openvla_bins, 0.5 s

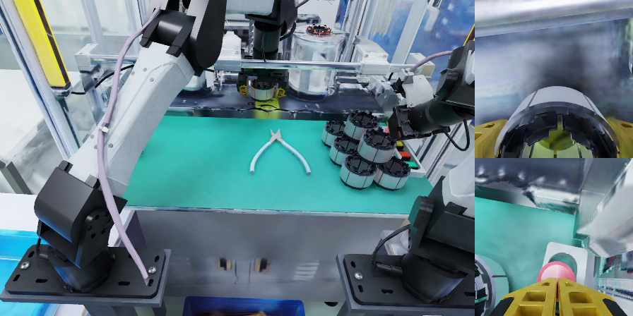R 354 -65 652, -6 12 99, 99 -13 8, 0. L 64 -171 764, 0 56 83, 99 10 -7, 69. Camera 376, 2 -76 -64

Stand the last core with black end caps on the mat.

128 128 128 128 128 128 0 128 130 128 127 128 128 178
